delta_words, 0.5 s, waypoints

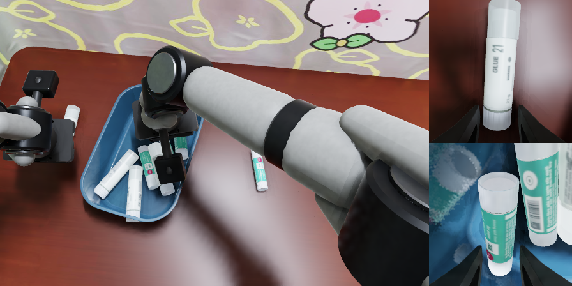R -42 571 294, 17 94 28, -97 21 -10, 31. L -248 572 250, -1 95 32, 100 0 1, 31. Camera 601, 4 91 41, 100 -5 0

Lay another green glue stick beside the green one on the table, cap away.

R right 2 down 7 away 3 tipaway 0 close 16 L right 3 up 63 near 4 tipnear 4 cw 15 close 1
